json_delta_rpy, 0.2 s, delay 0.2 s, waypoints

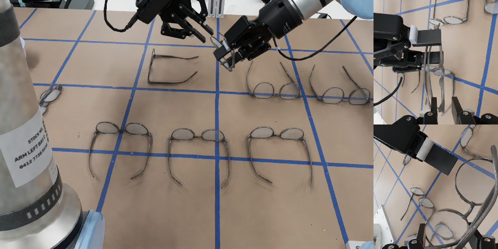R 458 -2 178, -14 74 -66, 53 -50 -68, 53. L 526 43 199, 2 -74 -67, -11 67 -73, 20. Camera -134 47 572, 69 4 -72, 6 -100 1

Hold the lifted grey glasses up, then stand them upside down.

{"right": {"position": {"x": -0.2, "y": 0.7, "z": 0.6}, "rotation": {"roll": -0.3, "pitch": 0.4, "yaw": -0.3}, "grip": 0.14}, "left": {"position": {"x": -0.7, "y": -20.1, "z": -16.0}, "rotation": {"roll": 0.1, "pitch": 0.1, "yaw": 0.2}, "grip": 0.01}}
